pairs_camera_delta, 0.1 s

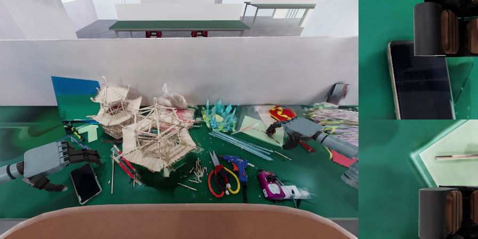R 490 106 707, 0 81 59, 1 59 -81, 77, tips -75 -63 116, -93 -151 119, -71 -165 115, -14 -82 62, 5 -92 54. L -395 208 554, -1 74 68, 57 -55 61, 119, tips -79 56 118, -106 188 105, -81 201 100, -12 82 61, 8 91 52. Base. Camera 600, 0 -72 -70

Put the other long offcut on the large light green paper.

R: position x=-1 y=-2 z=-4 rotation rx=+0.0 ry=-0.2 rz=+0.0 grip=+4 ring ring_x=+0 ring_y=+0 ring_z=+0 little little_x=+0 little_y=+0 little_z=+0 | L: position x=+0 y=+0 z=+0 rotation rx=+0.1 ry=+0.0 rz=+0.0 grip=+2 thumb thumb_x=+0 thumb_y=+0 thumb_z=+0 index index_x=+0 index_y=+0 index_z=+0 ring ring_x=+0 ring_y=+0 ring_z=+0 little little_x=+0 little_y=+0 little_z=+1 | base forward=+0 left=+0 turn_left=+0.0
